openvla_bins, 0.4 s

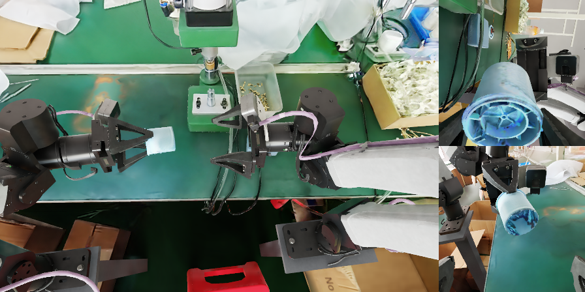R -3 -12 461, -100 3 6, 1 -83 55, 90. L -146 -7 467, 95 -12 29, 20 -48 -85, 52. Camera 580, 2 -43 -90

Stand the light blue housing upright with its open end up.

121 127 127 133 121 121 255 142 132 121 121 148 136 138
